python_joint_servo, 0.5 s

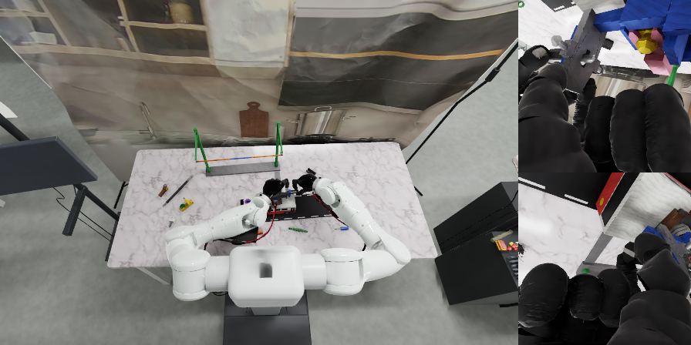R joints -68 -36 54 -103 -24 1 32, 455 -160 160, -25 62 -74, -96 -8 26, 15, tips 7 -149 194, -4 -159 184, -12 -132 120, 20 -127 119, 24 -145 107. L joints 52 -63 -14 -100 23 35 11, 450 -120 181, 5 -87 -50, 100 6 1, 20, tips -9 143 207, -5 165 192, -15 134 118, 3 130 110, 11 131 104. Camera -185 2 1382, 52 1 -85, -2 -100 -2
right.servo_j([-1.184, -0.622, 0.939, -1.806, -0.425, 0.025, 0.550])
right.gripper.move(0.015)
right.move_thumb(0.007, -0.149, 0.194)
right.move_index(-0.004, -0.159, 0.184)
right.move_middle(-0.012, -0.132, 0.120)
right.move_ring(0.020, -0.127, 0.119)
right.move_little(0.024, -0.145, 0.107)
left.servo_j([0.915, -1.101, -0.252, -1.739, 0.402, 0.612, 0.191])
left.gripper.move(0.020)
left.move_thumb(-0.009, 0.143, 0.207)
left.move_index(-0.005, 0.165, 0.192)
left.move_middle(-0.015, 0.134, 0.118)
left.move_ring(0.003, 0.130, 0.110)
left.move_little(0.011, 0.131, 0.104)

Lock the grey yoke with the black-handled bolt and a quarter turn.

right.servo_j([-1.422, -0.546, 0.965, -1.894, -0.637, 0.044, 0.077])
right.gripper.move(0.000)
right.move_thumb(0.006, -0.149, 0.194)
right.move_index(-0.005, -0.160, 0.184)
left.gripper.move(0.000)
left.move_thumb(-0.010, 0.143, 0.207)
left.move_ring(0.003, 0.130, 0.109)
